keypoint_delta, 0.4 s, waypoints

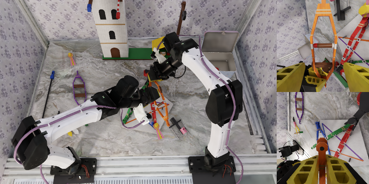R 47 771 493, -61 79 -8, 73 60 33, 9. L 40 762 387, 72 61 33, -62 78 -8, 68. Camera 953, -2 87 49, 100 2 0

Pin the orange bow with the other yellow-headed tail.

R501501500505505503491493496 L497498498500502502505494500
